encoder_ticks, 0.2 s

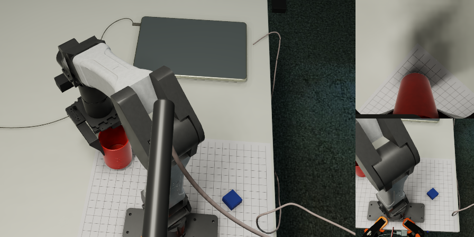R joints 42 86 60 -64 0 0, 153 137 82, 1 0 -100, 66 -75 0, 63. Camera -320 -43 926, 55 5 -84, 9 -100 0
2523,3028,2734,1321,2050,2052,63

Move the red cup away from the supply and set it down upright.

2522,3015,2762,1272,2049,2051,23
